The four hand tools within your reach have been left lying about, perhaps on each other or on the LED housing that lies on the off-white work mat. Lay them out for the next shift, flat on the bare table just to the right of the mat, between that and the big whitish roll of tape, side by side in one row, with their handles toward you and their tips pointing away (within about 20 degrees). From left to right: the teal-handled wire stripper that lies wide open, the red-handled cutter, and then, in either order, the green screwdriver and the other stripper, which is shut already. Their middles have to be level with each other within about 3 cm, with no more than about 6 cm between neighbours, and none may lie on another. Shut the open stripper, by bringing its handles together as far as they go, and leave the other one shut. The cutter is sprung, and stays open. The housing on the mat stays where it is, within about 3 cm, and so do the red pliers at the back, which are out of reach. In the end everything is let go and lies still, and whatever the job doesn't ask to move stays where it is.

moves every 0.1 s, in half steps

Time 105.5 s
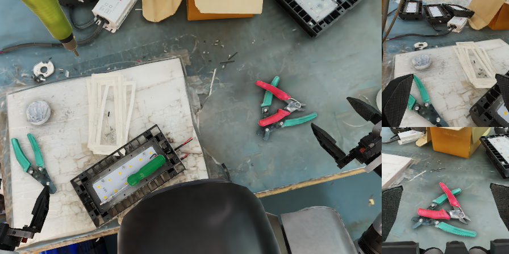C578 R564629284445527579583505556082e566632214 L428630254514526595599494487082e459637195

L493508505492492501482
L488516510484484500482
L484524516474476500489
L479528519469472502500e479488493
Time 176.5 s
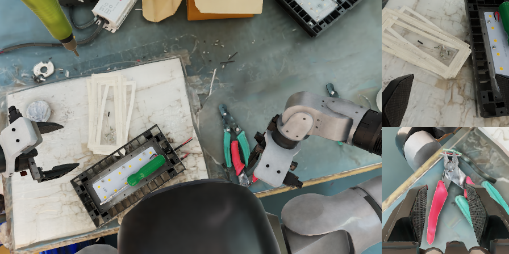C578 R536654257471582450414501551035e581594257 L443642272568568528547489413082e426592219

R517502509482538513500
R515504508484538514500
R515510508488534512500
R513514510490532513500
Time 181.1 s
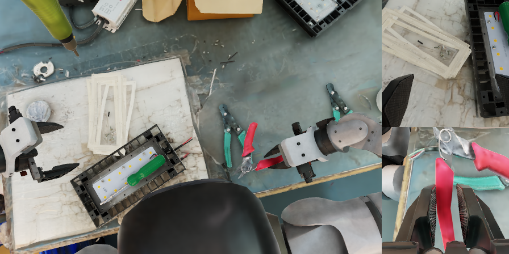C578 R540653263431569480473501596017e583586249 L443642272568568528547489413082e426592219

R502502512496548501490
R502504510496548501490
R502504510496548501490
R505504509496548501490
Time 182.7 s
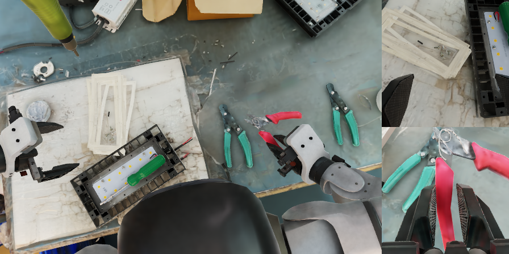C578 R543653275450564558577503564017e583582246 L443642272568568528547489413082e426592219

R504504501495548503490
R504504501497548504490
R502502500497546504490
R502502502497544504490
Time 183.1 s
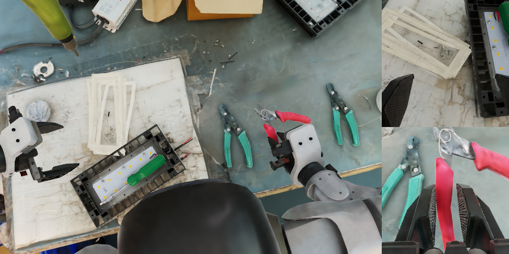C578 R544653278469563571593504537017e584588247 L443642272568568528547489413082e426592219

R500502502499544504490
R500502502500544502490
R500498502500542502490
R499496504502542502490e503562490
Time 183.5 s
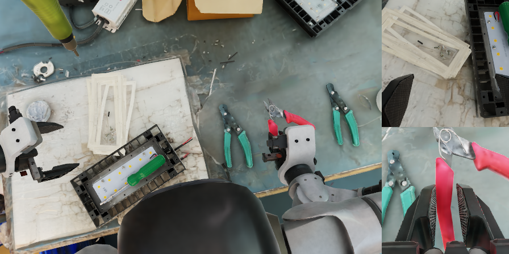C578 R545654279490563577599505509017e585597248 L443642272568568528547489413082e426592219

R499500504502538502490e502568486
R499500510504536501490
R498504516506532499490
R499516506502530500490
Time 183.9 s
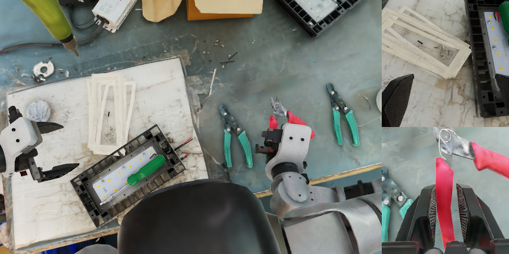C578 R545655281507562578599507486017e584609246 L443642272568568528547489413082e426592219

R504530503502522498490
R504534501502516498490
R502532500502510498490e490538472
R498524500e495528469
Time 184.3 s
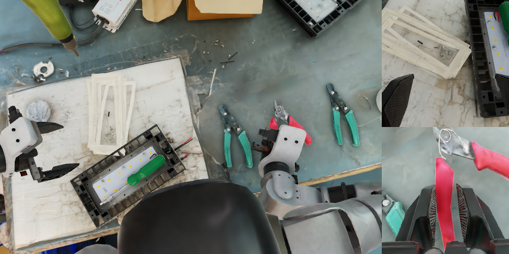C578 R547661281517563576596506474017e582617244 L443642272568568528547489413082e426592219

R496518501
R493512505
R492514497
R493514495
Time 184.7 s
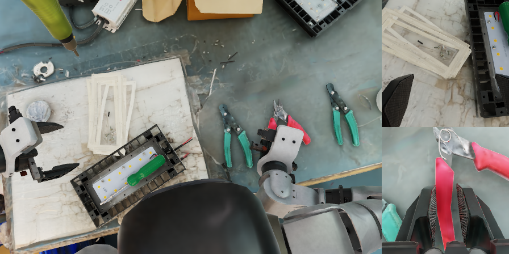C578 R547663282518561577596505474017e581620242 L443642272568568528547489413082e426592219

R493514493e498512473
R493512495e498512471
R492510497
R492506499
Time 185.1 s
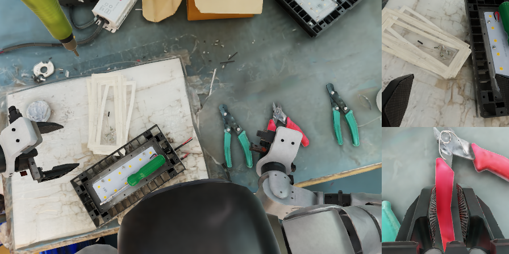C578 R547665282518561577596505473017e581621239 L443642272568568528547489413082e426592219

R492502497
R491502495
R491502495
R491502495
R491500495
R491500495
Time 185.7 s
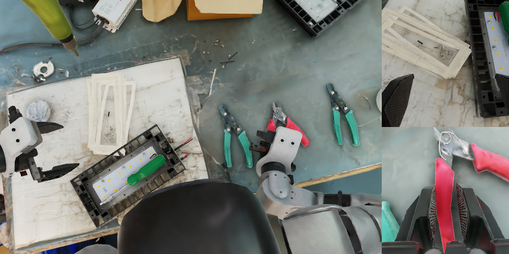C578 R547666282518561577596505474017e581621238 L443642272568568528547489413082e426592219

R490500497
R492500497
R494500497
R496500497
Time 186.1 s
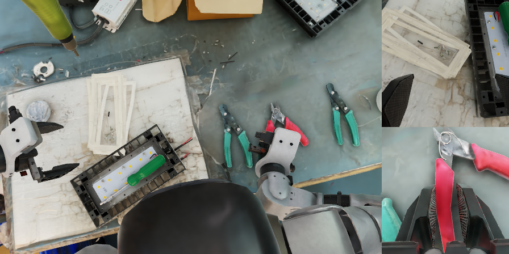C578 R546666281517561577597505475017e581622238 L443642272568568528547489413082e426592219

hold
hold
hold
R500500500500500500518
R500500500500500500518
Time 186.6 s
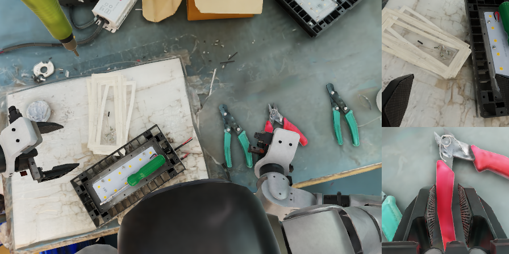C578 R545666281516561577597506476020e581622238 L443642272568568528547489413082e426592219

R504500501500502498514
R506500501
R504500503
R504498503
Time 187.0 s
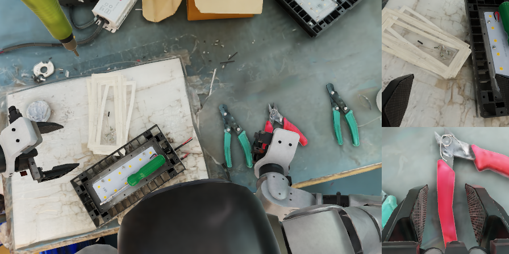C578 R545666281516562577597507475034e581622238 L443642272568568528547489413082e426592219

hold
R502474500
R500446502500498500500
R478434501496486501500
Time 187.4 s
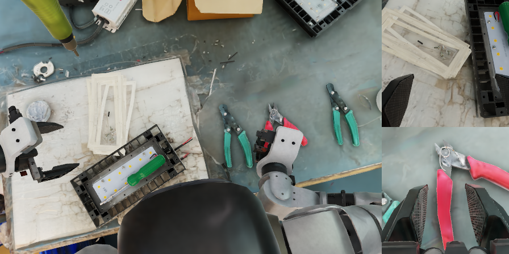C578 R546662281516561578597505475034e582620239 L443642272568568528547489413082e426592219

R458442500490474501500e510474518
R446468494486468498532e502490516
R446486496486464496532
R464496497490476497519
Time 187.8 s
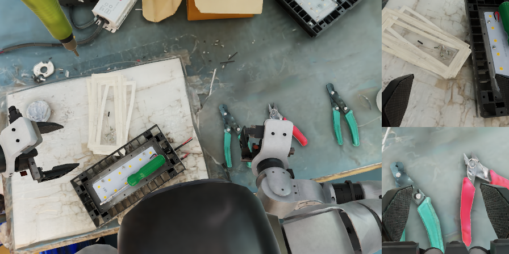C578 R538654282503565576600503493064e582617244 L443642272568568528547489413082e426592219

R467502493490478499500
R465504489488478500500
R463504488488476498500
R476506486488484500500
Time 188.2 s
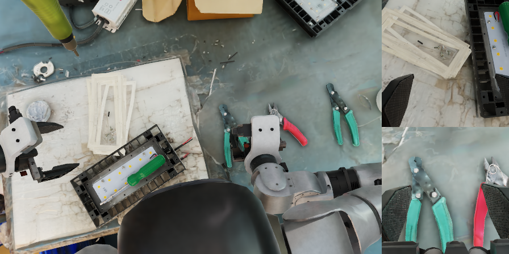C578 R532655283495567574600500507066e580616251 L443642272568568528547489413082e426592219

R480506485488488500500
R482502487490488501500
R477500491494488501500
R479502489492488501500e495504505
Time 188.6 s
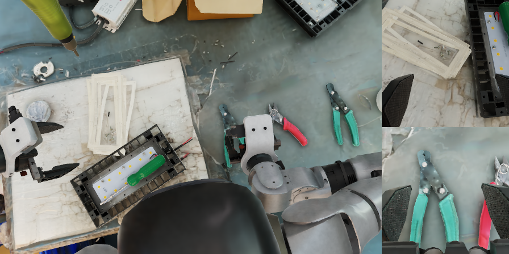C578 R530656282492570571599499513066e579615254 L443642272568568528547489413082e426592219

R481502489492490501500
R481496495496490501500
R478494497497488504500
R482494497497492504500
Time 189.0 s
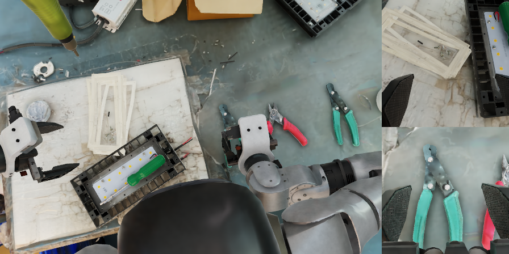C578 R528656281489572569598498518066e579616255 L443642272568568528547489413082e426592219

R486494496497494504500
R490494497
R492494497
R492494497
R492494497
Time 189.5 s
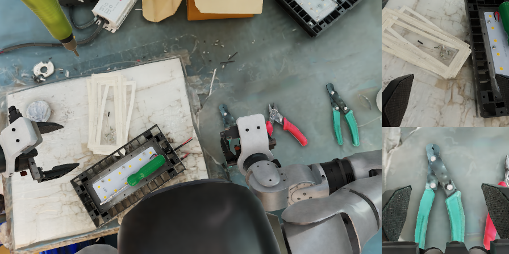C578 R527656281488572568598498519066e579616255 L443642272568568528547489413082e426592219

R492494497
R492494497
R492494497
R495494495
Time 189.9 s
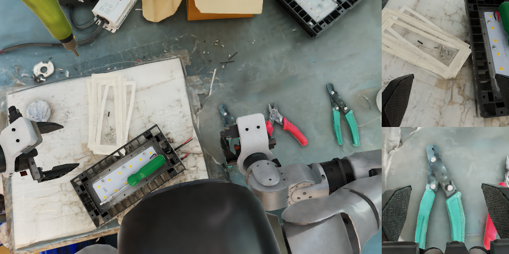C578 R527656282488572568598498519066e579616255 L443642272568568528547489413082e426592219

R495494495
R495494495
R495494495
R493494495
R487510494497496506500
R483522493497494508500
R486524496499496504500
R501530506
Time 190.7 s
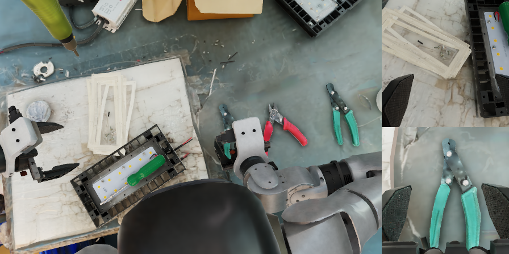C578 R523657279480572566597506524066e578617254 L443642272568568528547489413082e426592219

R512538512503504492500
R522546517504506488500
R528542518504508486500
R525538520504508486500
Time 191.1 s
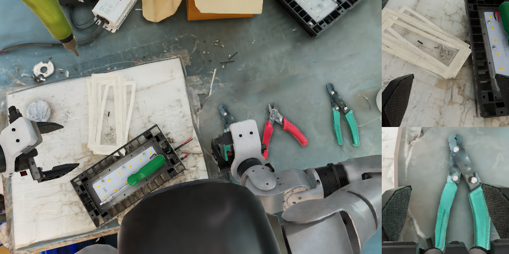C578 R521659279478572566597508524066e578619253 L443642272568568528547489413082e426592219

R526538518504506486500
R526540518502506484500
R528540516502506484500
R528540516502508484500e498512488
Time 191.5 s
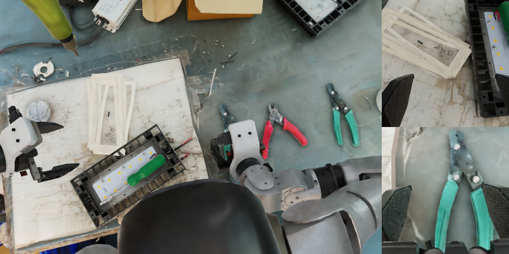C578 R521661278478572565597508524066e577620253 L443642272568568528547489413082e426592219

R528540516504508484500e500512486
R527534520506506485500
R527528522506506485500
R528528518504506484500
